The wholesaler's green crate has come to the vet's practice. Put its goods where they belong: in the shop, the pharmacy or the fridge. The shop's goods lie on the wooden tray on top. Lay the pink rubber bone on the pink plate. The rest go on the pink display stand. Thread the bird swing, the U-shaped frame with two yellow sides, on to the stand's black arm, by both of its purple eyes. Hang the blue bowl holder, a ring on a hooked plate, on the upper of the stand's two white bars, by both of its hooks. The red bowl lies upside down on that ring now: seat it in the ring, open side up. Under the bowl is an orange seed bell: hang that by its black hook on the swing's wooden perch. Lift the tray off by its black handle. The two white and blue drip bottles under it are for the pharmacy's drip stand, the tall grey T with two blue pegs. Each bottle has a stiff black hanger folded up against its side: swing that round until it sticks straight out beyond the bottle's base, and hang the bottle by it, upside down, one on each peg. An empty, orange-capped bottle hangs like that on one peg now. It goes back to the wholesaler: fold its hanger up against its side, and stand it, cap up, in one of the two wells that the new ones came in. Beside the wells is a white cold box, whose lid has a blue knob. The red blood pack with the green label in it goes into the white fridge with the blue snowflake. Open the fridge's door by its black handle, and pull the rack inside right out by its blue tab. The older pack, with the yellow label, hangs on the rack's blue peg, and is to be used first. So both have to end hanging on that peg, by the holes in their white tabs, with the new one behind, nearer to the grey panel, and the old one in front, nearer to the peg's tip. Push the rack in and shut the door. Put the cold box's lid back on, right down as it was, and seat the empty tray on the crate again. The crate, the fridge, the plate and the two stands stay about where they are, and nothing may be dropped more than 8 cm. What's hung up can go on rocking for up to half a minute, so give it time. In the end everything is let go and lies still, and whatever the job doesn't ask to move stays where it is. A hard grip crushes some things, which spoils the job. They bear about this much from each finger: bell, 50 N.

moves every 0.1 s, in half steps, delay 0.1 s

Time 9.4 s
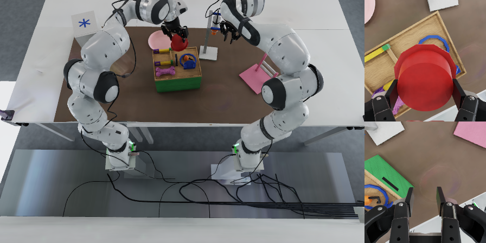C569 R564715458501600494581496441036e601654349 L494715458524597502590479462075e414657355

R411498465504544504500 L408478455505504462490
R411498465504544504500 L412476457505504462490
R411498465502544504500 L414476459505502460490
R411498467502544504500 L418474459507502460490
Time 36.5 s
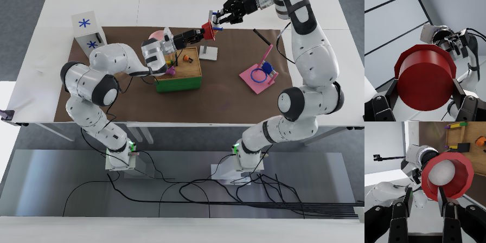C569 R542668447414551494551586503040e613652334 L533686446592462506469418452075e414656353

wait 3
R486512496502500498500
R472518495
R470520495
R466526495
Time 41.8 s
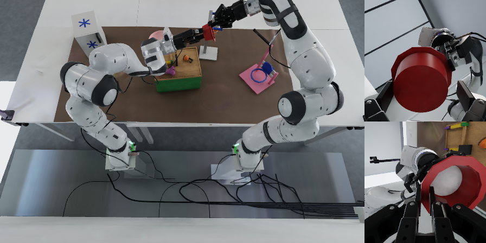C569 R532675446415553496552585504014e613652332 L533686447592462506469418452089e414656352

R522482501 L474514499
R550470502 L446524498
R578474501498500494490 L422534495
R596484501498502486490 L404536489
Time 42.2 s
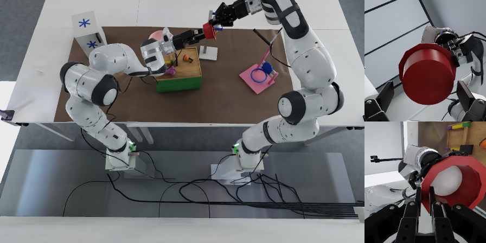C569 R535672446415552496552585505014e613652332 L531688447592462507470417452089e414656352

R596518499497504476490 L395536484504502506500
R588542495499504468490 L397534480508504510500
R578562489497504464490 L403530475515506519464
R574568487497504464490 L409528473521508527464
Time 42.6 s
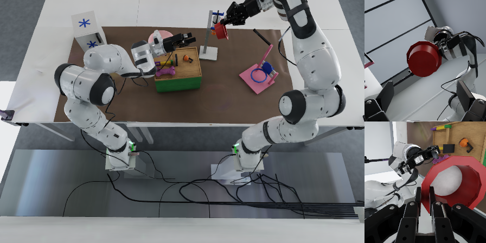C569 R550675446423563497563577506014e614652331 L516695447594467504473417451087e410655350

R574572485497506464490 L421524473525510535465
R573574483497506464490 L431520472527512539482
R573576479499506464490 L441520476527512541500
R573576477499506464490 L447522482528510543500
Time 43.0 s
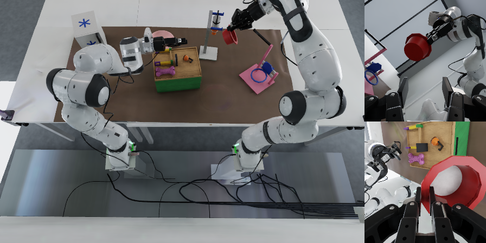C569 R559684446434575498575566505014e614652330 L506699443598483495483420443052e406654347

R573576475499506462490 L452522490528510545500
R573576477499508462490 L452520494530510545500
R573576479501508464490 L452520496530510545500
R573578481501508464490 L452520498530510545500
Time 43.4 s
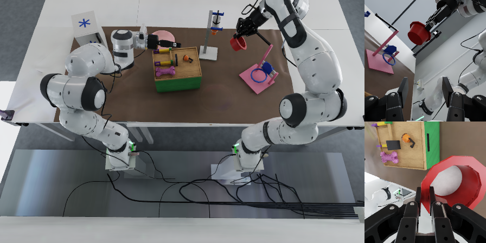C569 R571696444452588499588548504014e614653327 L498704440599509487497428431052e403653341

R573578481503508464490 L452522496530510545500
R573578481503508464490 L450522496530510545500
R573578481503506464490 L450522496530510545500
R573576479503506462490 L452522496530510545500
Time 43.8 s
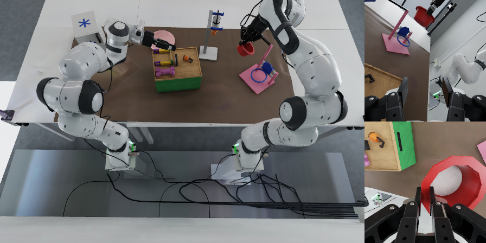C569 R582706443469595500595531502014e613653324 L491708438593534483507440421052e401653337

R573576481503506462490 L452520496530510545500
R573576481505506462490 L454520494530510545500
R573576481505506464490 L452522494530512545500
R575576479505506464490 L452522494530512545500
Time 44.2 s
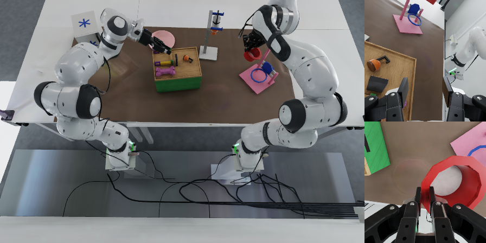C569 R591715441486599500599514501014e613653322 L484712437583554483513453413052e401652333

R573576479505506466490 L450522494530510545500
R573576481505506466490 L450522496530510545500
R569578484505506468490 L450522494530510545500
R568580486505504468490 L450522494530510545500
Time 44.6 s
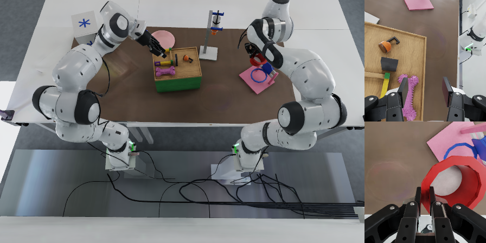C569 R601726440503600501600497499014e612653320 L477716435567573487516469406052e401653329

R562584488505504472490 L450530494532510545500
R558586490505504476490 L452536492532512545500
R548590496503502482490 L460558489530510543500
R542594501504502486490 L468574487525510539500
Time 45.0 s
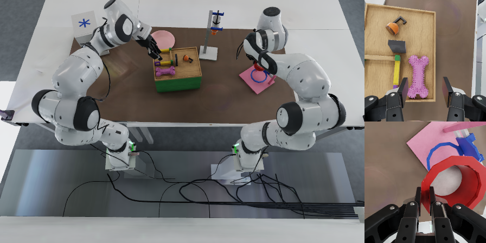C569 R610738439516599502599484498014e611653320 L471719435548588495514487402052e401653324

R530570503502502490490 L476562489519506527500
R524568507502502494490 L488562492513502518500
R520562511 L492558498508500510500
R520562513 L496556500506500508500
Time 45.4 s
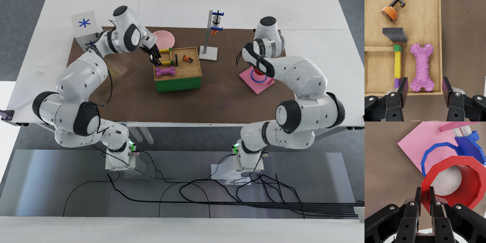C569 R613748439519598502598481497014e610653322 L470728434537593501511497401052e402653321

R518550509 L494544500504500506500
R516534507 L498540500504500506500
R514520504 L500536504
R512512504 L502536504
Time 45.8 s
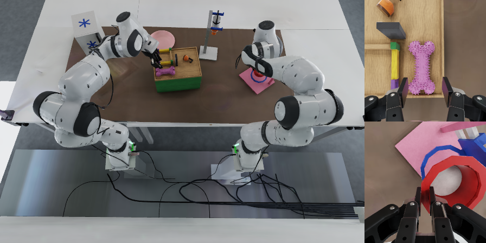C569 R614754440519598502598481497014e609652325 L470734433535593503512498401052e402653321

R512508504 L504534504
R512508502 L504534506
R510510502 L506532508
R506508500 L508532508
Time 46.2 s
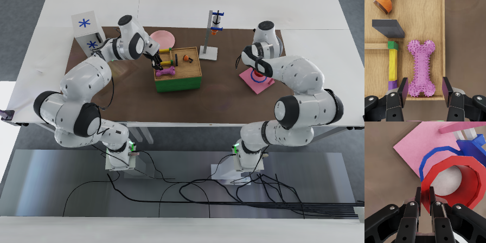C569 R615754441520598503598480497014e609652325 L471737433535594504512499401052e403653321

R504506500 L508532508
L508526506
L506520506
L506516506
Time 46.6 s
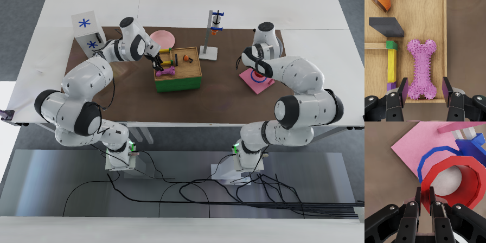C569 R616755441521598503598479497014e609652325 L471740433534594504512500401052e403653322

L504512506
L504512506
L504512504
L504510502
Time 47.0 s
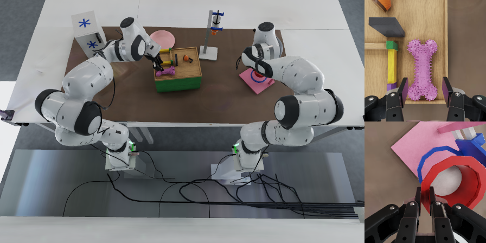C569 R616755441521598503598479497014e609652325 L472741434534594504512500401052e403653323

L502506502
hold
hold
hold
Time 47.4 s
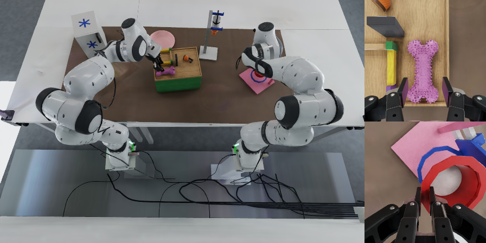C569 R616755441521598503598479497014e609652325 L472742434534594504512500401052e404653324

hold
hold
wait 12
R504518506 L506516502
R510536508502500496490 L514536504
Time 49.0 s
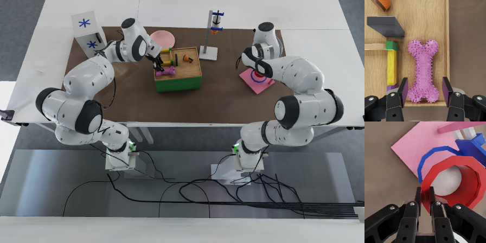C569 R616755441521598503598480497014e609652325 L472742434534594504512500401052e404653324

R514552507 L520554505
R512560504 L524568505
R510548498 L522564505
R508542494 L520556505
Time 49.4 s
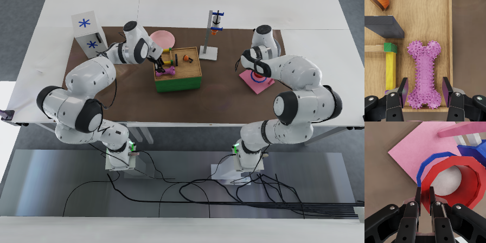C569 R617761443522597504597478497014e609652329 L473746435533594505512501401052e404653326

R508536492 L518544503
R506532490 L518538501496498496500
R506524490 L516528499
R506522490 L512522498
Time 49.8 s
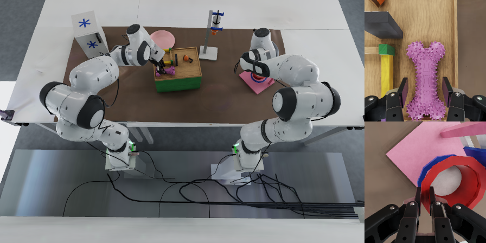C569 R617766443522597503597478497014e609652333 L475751436533594504512501401052e405653329

R506520490 L510518498
R506522490 L510516498
R506524490 L510516498
R506526490 L510516498
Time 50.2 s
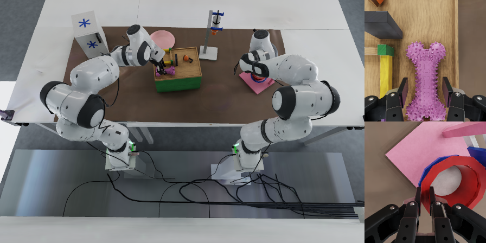C569 R617769443522597503597478497014e609652334 L475752436534594504512500401052e405653330

R506520490 L508514498
R506514492 L504512500
R506508492 L502506502
R506506492
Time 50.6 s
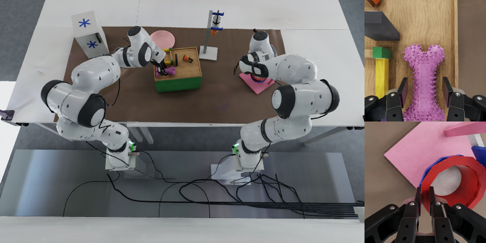C569 R617771443522597503597478497014e609652335 L476754435534594503512499401052e406653331

R506504492
R506504492 L498496502502500500460
R504504492 L498496502502500500460
R502502492 L498496500500500502460
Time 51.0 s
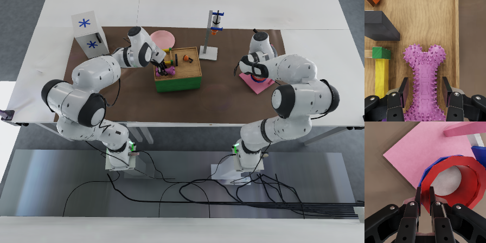C569 R618772443522597503597478497014e609652335 L477754436535594503512499401042e406653331

R500498494 L498496498500500502466
R500496496 L498498498500500502476
R500496496 L498498498500500500476
R500496496 L498498498500500500476
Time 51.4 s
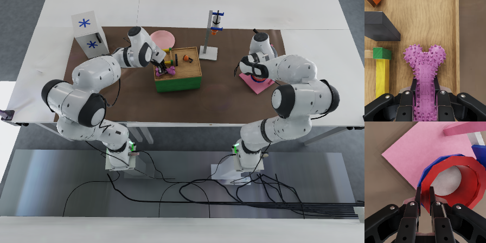C569 R618772443522597503597478496014e609652335 L477754436534594504512500401024e406653331

R500496496 L498498498
R500496496 L498498498
R498496496 L498498498
R498496498 L498498498
L498498498
hold
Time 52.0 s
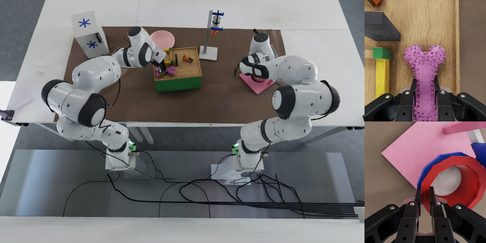C569 R618772442522597504597478496014e609652334 L477754436534594504512500401024e406653331

hold
hold
hold
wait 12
R500500500500500500516 L490470498
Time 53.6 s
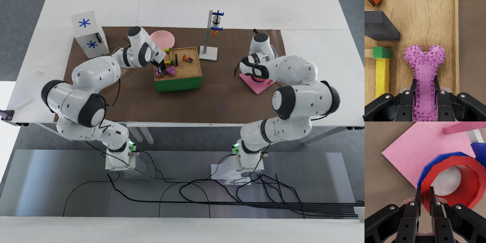C569 R618772442522597504597478496014e609652334 L476754435534594504512499401024e406653330

R500500502502500500516 L480442499
R500500502502500500516 L472420499
R500458502500500500508 L462392509502498502490
R500416502 L455378518502496502490
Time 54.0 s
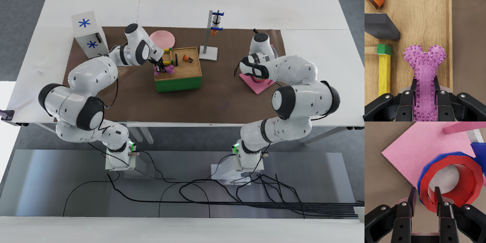C569 R618771442522597504597478496030e609652333 L474747434535593503512499401024e405653327

R498388502 L459398535502490504490
R494378500 L466426551500484504490
R490388498 L476454559498480506490
R482398497500494506500 L486480569496478506490
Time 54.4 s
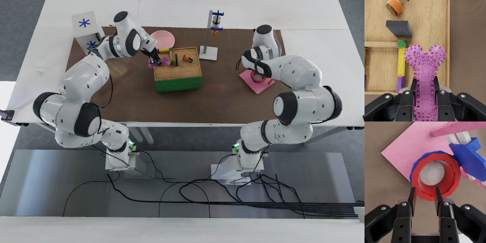C569 R620757442525597504597475494030e609652327 L468732437537593506515500401024e403653321

R472406499498490508500 L493494578496478506490
R466412499496488510500 L497504586496478506490
R450416502494482510506 L500512600496474506490
R436418502494476512506 L500514612496470504490
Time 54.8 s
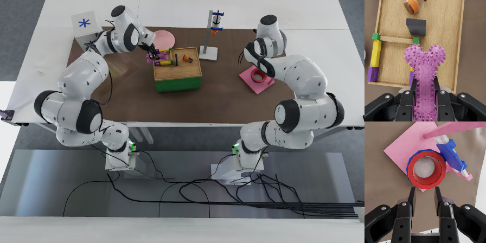C569 R619742442526596505596474497030e609653321 L466728443535593509524500403024e404653324

R440440502494476512506 L504514602498476504490
R428448503492470512500 L504516608500474504490
R420456501492464512500 L504514616500472504490
R404460501490456512500 L504514624500468504490
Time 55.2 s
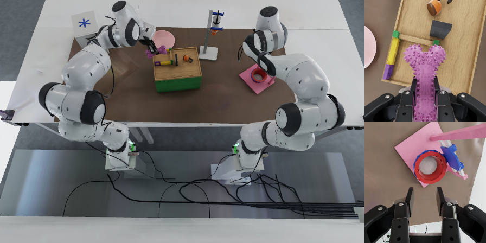C569 R612731442525597507596475510036e610653319 L464729454534593512537499407024e406653333

R396464500490452512500 L505516630500466504490
R390472500488450512500 L505518634500464504490
R390480500488448512500 L505520636500464504490
R390486500488448512500 L507520636500464504490
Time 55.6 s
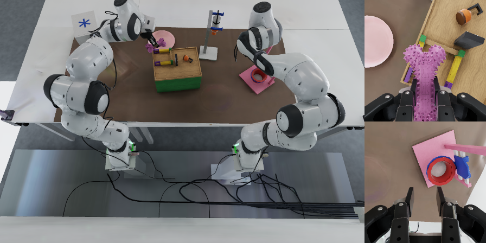C569 R600727442522597509593476529036e610653319 L463730466531593517549499413024e407653341

R388490502488446512500 L507518636500466502490
R388494504486446512500 L507518636500466502490
R386496506486446512500 L505520638500466502490
R386496508484446513500 L505522638500464502490
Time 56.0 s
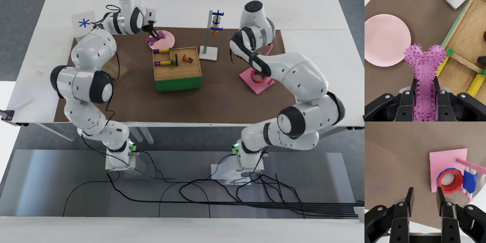C569 R586724442518598511582479553036e611653320 L462730480528594521562499422024e409655352

R386498508484446511500 L505524638502464502490
R384496510484446511500 L505532638502466502490
R384496510484446511500 L503538636502466500490
R382496508484448511500 L505548634502468500490
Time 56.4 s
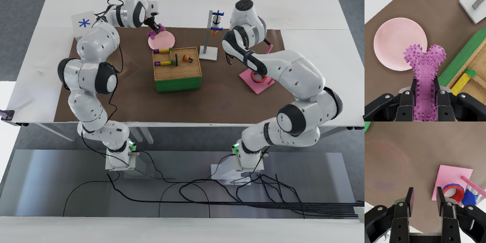C569 R572723442514598511566483573036e610653324 L462731494524594524574499432024e410659364

R384496508484448511500 L505558632502468502490
R384496508484446511500 L508568624502470502490
R382496508484446511500 L510578618502472502490
R382496508484446511500 L514588608504476502490
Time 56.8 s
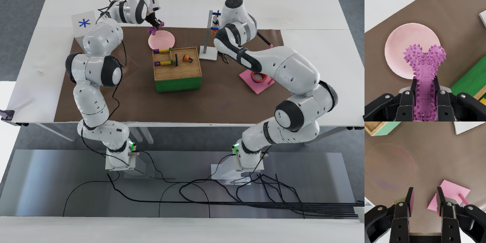C569 R558722442510599510546487588036e608652329 L461737508521594527582498443024e412665375

R382496506484446509500 L511596598504480502490
R410498505486460508500 L511604584504484504490
R438502506488476508500 L511608572504486504490
R462504505488486508500 L510610562504490504490
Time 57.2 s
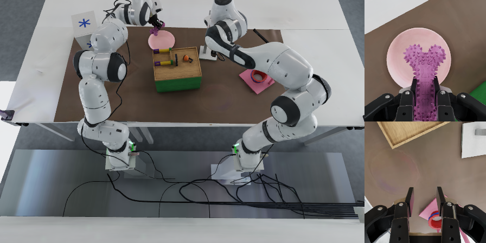C569 R545721443507599508525490596036e604652334 L461750517519594528586498450024e414672385

R474502503490492508500 L512612554504492504490
R476502501490492508500 L510614550504492504490
R476502499492494508500 L510614548504492504490
R482504503492496506500 L510616546504494502490
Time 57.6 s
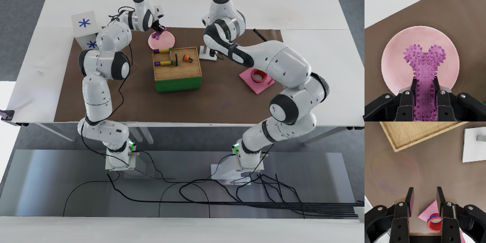C569 R544721442506600507523492597036e604652336 L462762520519594528587498451024e416677390

R488504504496498504500 L509612542504494502490
R494504504 L507590538504494504490
L507582536504496504490
L509572534504496504490
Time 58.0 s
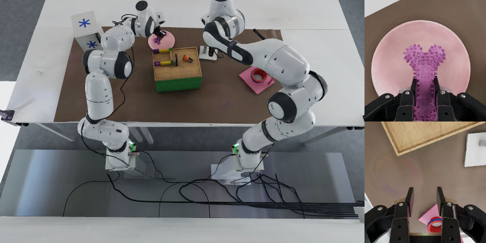C569 R542721443503600504522495597036e603653338 L462775522518594528587498451024e417682394

R500498496 L507566534504496504490
R500498496 L507562532504496504490
R502498498 L505560532504496504490
R502498498 L505556530504496504490
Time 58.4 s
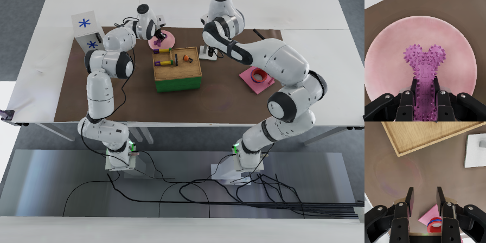C569 R541721443503600504521495598036e603653338 L463780523518594528587497451024e417684396

R504498498 L505552530506496504490
R502498498 L505550528506496504490
R502498498 L505550528504496504490
R502498498 L505552524504496504490
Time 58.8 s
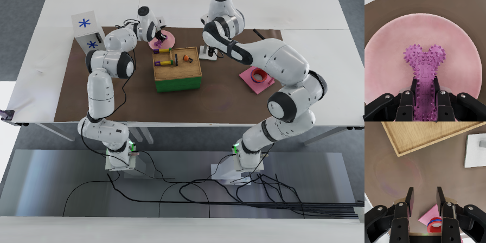C569 R541721443503600504522495598036e603653338 L463783523518594528587498451024e418686397

R502498498 L503546526504496504490
L503540526504496502490
L503536526504496504490
L503532526504496504490
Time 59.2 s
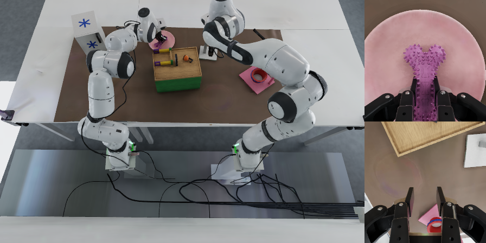C569 R541721443503600505522495598036e603653338 L463786523518594528587498451024e418687398

R502502498 L505530526504496502490
R502504498 L505532526504496502490
R502504498 L505532522504496502490
R502504498 L505526516
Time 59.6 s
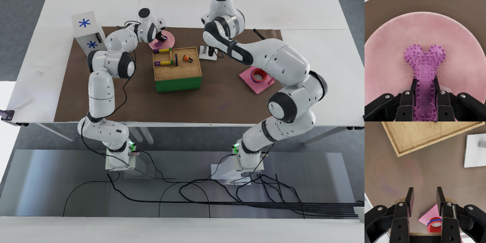C569 R541721443503600505522495598036e603653338 L463787525517594530588499452024e418688399

R502502498 L502516508
L500504504
L498502500
L496500498
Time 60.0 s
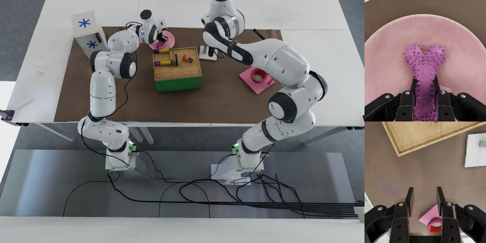C569 R542721443503600504522495597036e603653338 L464789527517594531588500453024e419691400

L496500496
L496500496
L496500496
L496500496
L496500496
L496500496
L498500496
L498500496
L498500496
L498500496
L498500496
L498500496
L498500496
L498500496
L498500496500500500526
L498500496500500500526
L498500496500500500526
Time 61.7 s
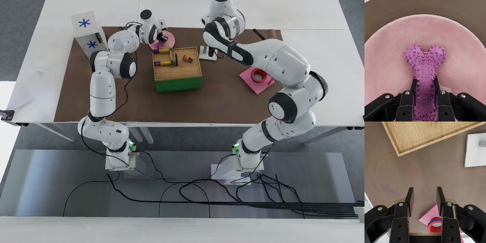C569 R542721443503600505522495597036e603652337 L464789527517594531588500453029e419691400

L500498498500500500517
L504494500
L506492500
L506494500
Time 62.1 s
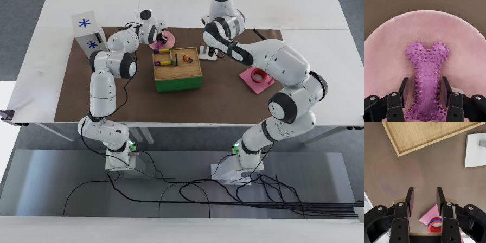C569 R542721443503600505522495597036e603652337 L463790527516594530588500453050e419691400

L506494498
L506494498
L506496498
L504498498
hold
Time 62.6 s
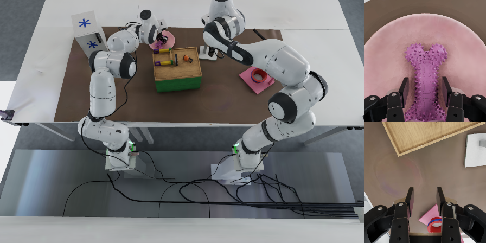C569 R542721443503600505522495597036e603652337 L463789527517594531588500453050e419690400

L496474488
L489446480
L485426473
L479412463
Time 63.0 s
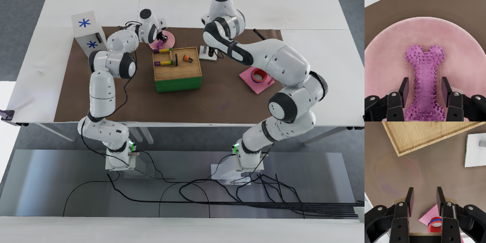C569 R542721443503600505522495597036e603652337 L464786527517593532588500453050e419688399

L474408455
L472414455
L470418451494500500500
L470420449492500500500
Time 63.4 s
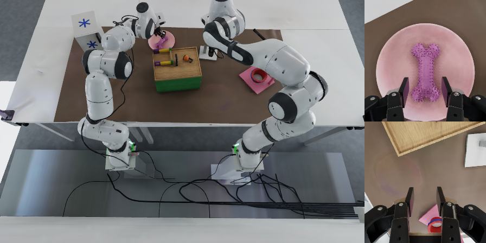C569 R542721443503600505522495597036e603652337 L461771523516593533588501453050e417680392

L474436453492500500500
L472438451492500500500
L470440449492500500500
R472504503500496500500 L464442443490500500500
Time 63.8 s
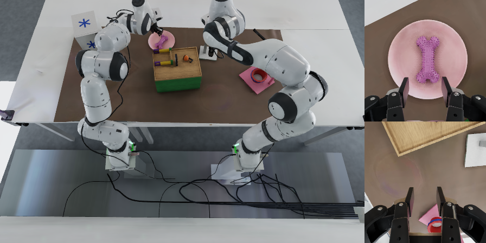C569 R542721443503600505522495597036e603653337 L457760517515594531588502453050e414672385

R442506506500490500500 L458440437488502500500
R416510511498488500500 L454442434488502500500
R400512516498486500500 L454444432488502500500
R393510522496486502500 L451450430488504500500
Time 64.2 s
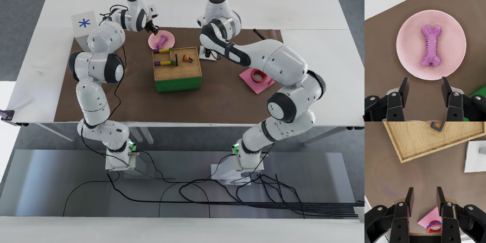C569 R535722442503600506518494598036e601653339 L450751510512595528589502455050e412667378

R391508526496486502500 L451454428488506500500
R391508526496486502500 L451458426486506500500
R391506526496486502500 L449460426486506500500
R391506524498486502500 L451460426486508500500
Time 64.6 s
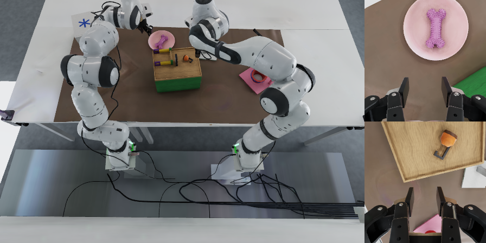C569 R521724444501600505510495599036e595654346 L442744501509597523590502456050e409662370

R391504524498486502500 L451458428486508500500
R393504522498486502500 L451458428488508500500
R393506524498486500500 L451458430488506500500
R395506524498486500500 L451458430488508500500
